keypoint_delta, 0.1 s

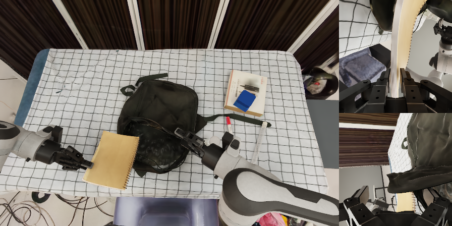R 30 640 161, -77 29 56, 23 96 -18, 85. L -299 685 70, 89 34 -31, 44 -81 37, 14. Camera 835, -1 93 36, 100 1 0

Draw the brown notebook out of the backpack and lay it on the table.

R500500500500500500500500500 L456502498498515513512492525
